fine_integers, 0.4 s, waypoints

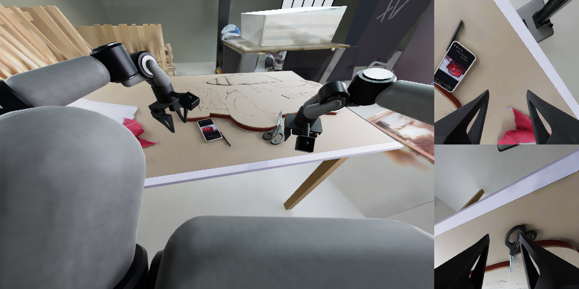R 436 -213 92, 15 -8 -99, 28 96 -4, 47. L 442 199 148, -9 -18 -98, -88 47 0, 59. Base. Camera 67 61 442, 69 1 -72, 2 -100 1
43646,-21288,9183,4178,29490,-896,4665,44160,19872,14825,15190,-25417,1627,5859,0,0,0

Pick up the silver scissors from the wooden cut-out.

43642,-21285,9179,4193,29504,-884,4810,44141,19862,14811,15174,-25407,1611,5956,1939,44,-60
